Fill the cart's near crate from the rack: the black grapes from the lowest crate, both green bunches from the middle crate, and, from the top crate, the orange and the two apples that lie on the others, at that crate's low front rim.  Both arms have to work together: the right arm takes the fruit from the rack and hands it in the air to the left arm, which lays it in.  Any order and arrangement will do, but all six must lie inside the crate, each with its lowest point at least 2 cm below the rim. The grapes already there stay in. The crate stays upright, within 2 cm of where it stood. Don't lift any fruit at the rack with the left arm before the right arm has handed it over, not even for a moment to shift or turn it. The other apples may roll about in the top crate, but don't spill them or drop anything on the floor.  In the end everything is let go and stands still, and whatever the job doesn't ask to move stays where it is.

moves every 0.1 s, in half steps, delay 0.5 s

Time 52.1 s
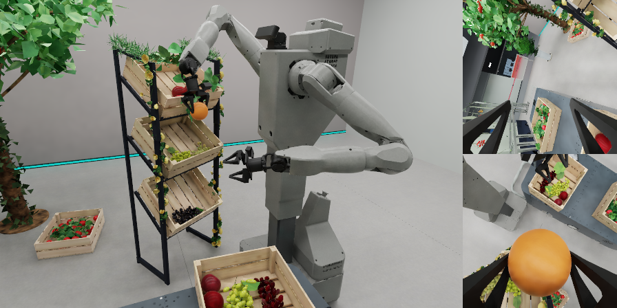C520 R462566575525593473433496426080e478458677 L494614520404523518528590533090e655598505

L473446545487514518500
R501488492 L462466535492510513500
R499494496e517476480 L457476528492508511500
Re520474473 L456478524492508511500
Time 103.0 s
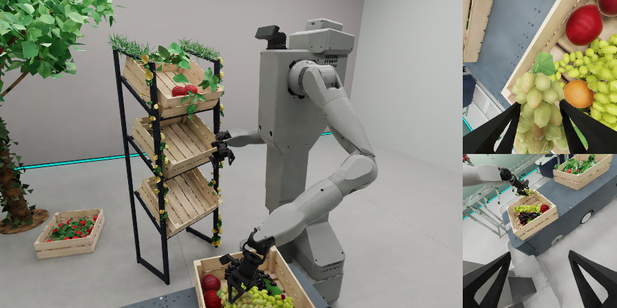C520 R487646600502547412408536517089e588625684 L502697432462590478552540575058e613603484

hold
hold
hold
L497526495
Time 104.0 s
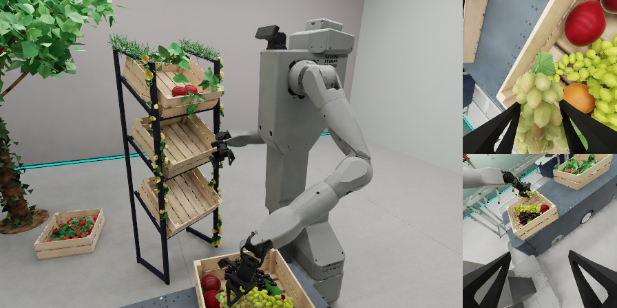C520 R487646600502547412408536517089e588625684 L501703432463590476552541575058e609607487

L480544497
L488526496500500502518
L492510501500500502518
L499502504502502500515
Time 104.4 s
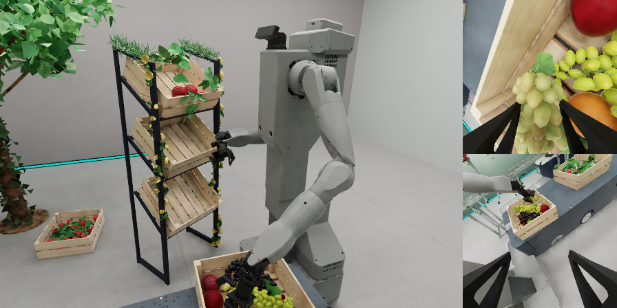C520 R487646600502547412408536517089e588625684 L499720430464590477552540575058e596612492

L501504506
L501504506
L501504504
L502502502
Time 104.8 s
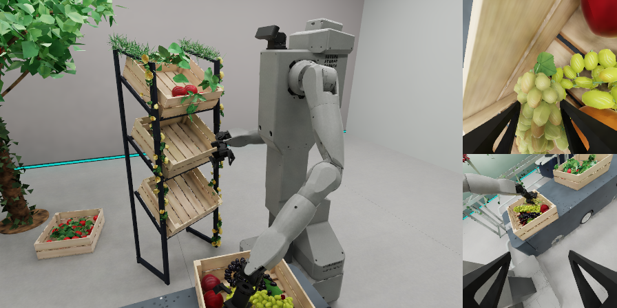C520 R487646600502547412408536517089e588625684 L496726427462589476551542575066e586614495

hold
L505480505
L509460507
L517434511
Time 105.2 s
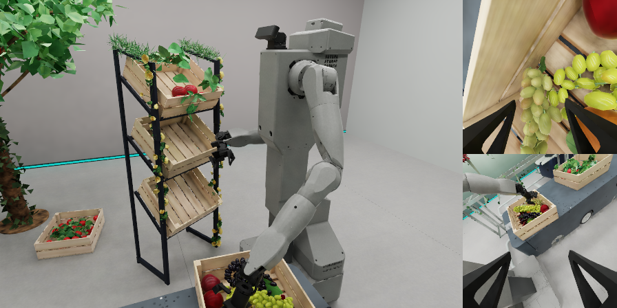C520 R487646600502547412408536517089e588625684 L495726427462589476552542575074e587614495

L529416498
L533408497
L530410502
L527414510
L525414510
L519448505
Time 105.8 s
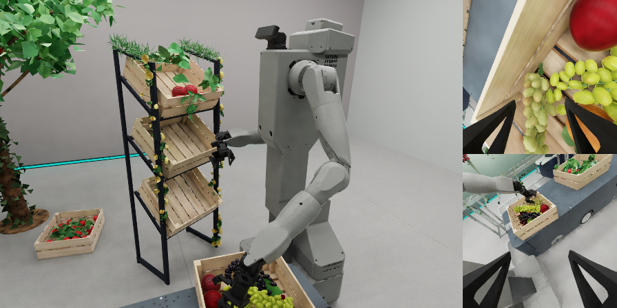C520 R487646600502547412408536517089e588625684 L495718432461589478552541575074e595612493

L512482500
L509502495
L502504502
hold
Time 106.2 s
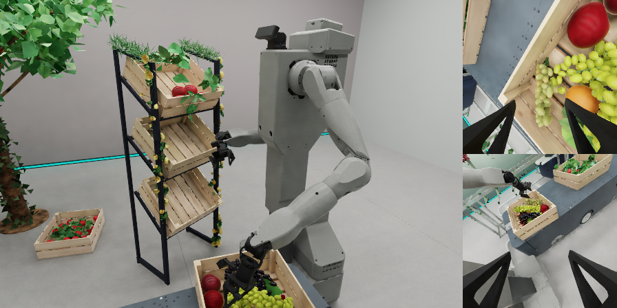C520 R487646600502547412408536517089e588625684 L500700432461589477552542574074e610606487

hold
hold
hold
hold
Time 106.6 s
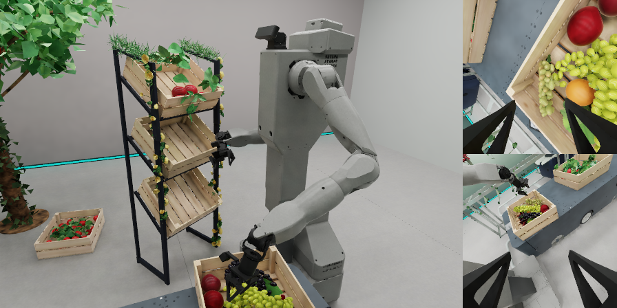C520 R487646600502547412408536517089e588625684 L502694432461589477553542574074e615603484

hold
hold
hold
hold
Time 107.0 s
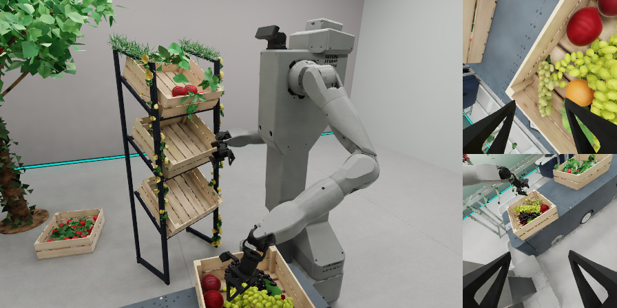C520 R487646600502547412408536517089e588625684 L502694432461589477553542574074e615603484

hold
hold
hold
hold
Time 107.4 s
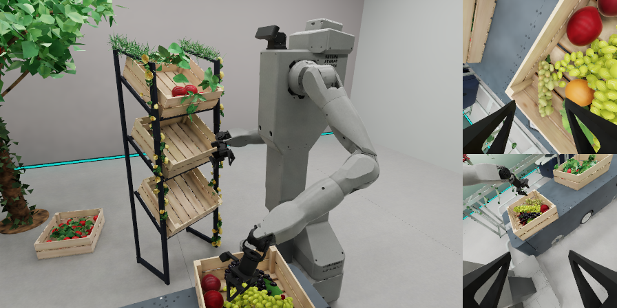C520 R487646600502547412408536517089e588625684 L502694432461589477553542574074e615603484

hold
hold
hold
hold
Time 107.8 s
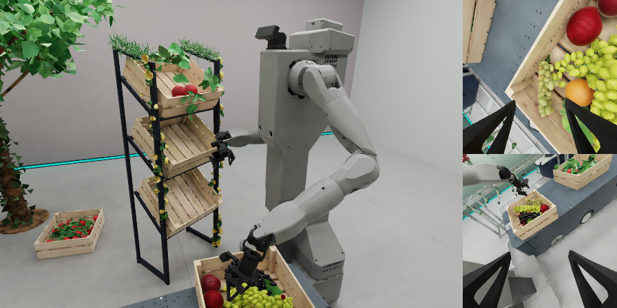C520 R487646600502547412408536517089e588625684 L502694432461589477553542574074e615603484

done
